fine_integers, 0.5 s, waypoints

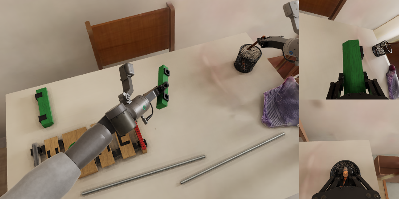R 608 -608 175, 83 -1 -56, -1 -100 0, 9. L 566 -182 116, 56 -71 -43, -28 -65 71, 40. Camera 121 20 811, 50 -18 -85, -33 -94 0
60751,-60789,17452,27743,-56,14636,871,56633,-18170,11602,21233,-13,8249,4005

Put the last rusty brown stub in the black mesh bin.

60717,-60839,14246,27785,-67,14559,0,56627,-18179,11607,21247,-20,8254,0
